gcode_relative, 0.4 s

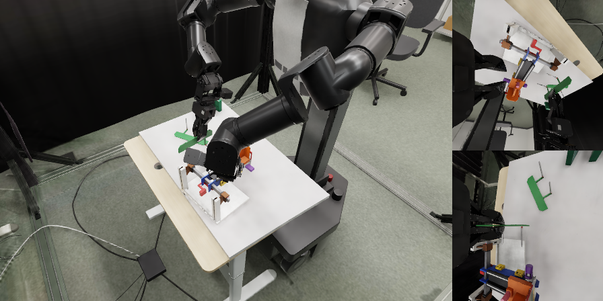R 377 -179 140, 29 4 -96, -16 99 -1, 3. L 378 78 192, -45 -48 -75, -63 -43 65, 27. Camera 788 645 964, -40 -59 -70, -83 56 0

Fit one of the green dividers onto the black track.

T1 G91 G1 X-6.7 Y41.3 Z4.9 A0.3 B0.1 C0.2 S0.0
T2 G91 G1 X-0.2 Y0.3 Z0.2 A0.0 B0.0 C0.0 S27.2
